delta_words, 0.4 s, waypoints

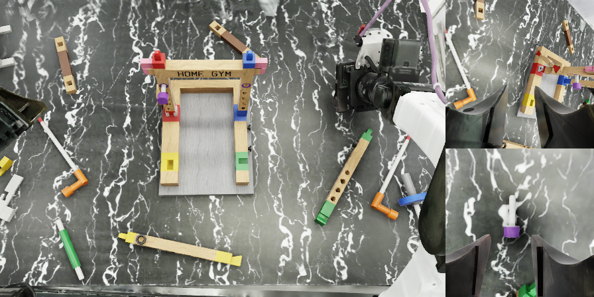R 290 770 401, -12 80 59, 99 4 16, 49. L -295 565 269, 13 57 81, 75 -59 30, 29. Camera 803, 2 94 34, 100 -2 0

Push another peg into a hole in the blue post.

R left 2 down 13 away 5 tipaway 0 open 1 L away 1 tipaway 0 close 1
